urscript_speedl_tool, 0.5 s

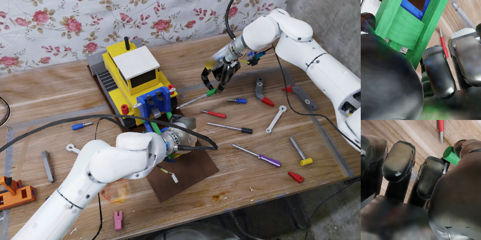R 109 768 635, -30 82 -49, 45 -33 -83, 14, tips 54 -142 239, 54 -166 239, 48 -134 149, 70 -130 139, 78 -143 115. L -28 775 464, -32 75 58, 88 0 48, 66, tips -33 120 243, -35 198 243, -7 148 143, 14 148 139, 24 161 123. Camera 893, 0 83 56, 100 0 0

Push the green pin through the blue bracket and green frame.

speedl(in_tool([0.000, 0.000, 0.000, 0.00, 0.00, 0.00]), a=5) # right
rq_move(255) # right
set_thumb([0.000, 0.000, 0.000]) # right
set_index([0.000, 0.000, 0.000]) # right
set_middle([0.000, 0.000, 0.000]) # right
set_ring([0.000, 0.000, 0.000]) # right
set_little([0.000, 0.000, 0.000]) # right
speedl(in_tool([0.010, -0.001, 0.011, 0.00, 0.00, 0.00]), a=5) # left
rq_move(194) # left
set_thumb([0.000, 0.000, 0.000]) # left
set_index([0.000, 0.000, 0.000]) # left
set_middle([0.000, 0.000, 0.000]) # left
set_ring([0.000, 0.000, 0.000]) # left
set_little([0.000, 0.000, 0.000]) # left
